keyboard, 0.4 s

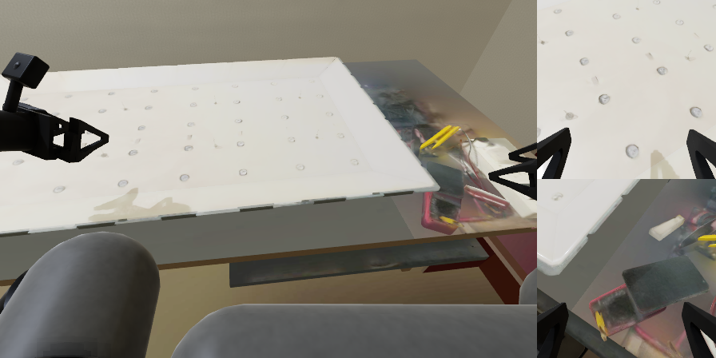R 455 346 370, -49 61 63, 79 0 61, 89. L -335 286 394, 31 57 76, 92 0 -38, 89. Base. Camera 544, 0 72 70, 100 0 0

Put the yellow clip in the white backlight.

L> x1 B 16 4 -0.2
